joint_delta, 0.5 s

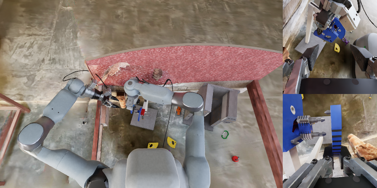R joints 33 84 -74 75 7 8 -79, 476 79 381, -1 1 -100, 26 97 1, 10. L joints 124 31 -75 -85 -76 19 71, 448 180 498, -13 -75 -64, -91 -17 39, 64. Camera 53 30 1549, 40 -1 -91, -1 -100 0

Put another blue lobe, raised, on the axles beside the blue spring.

R515497487511502494505490 L500500500500500500500501
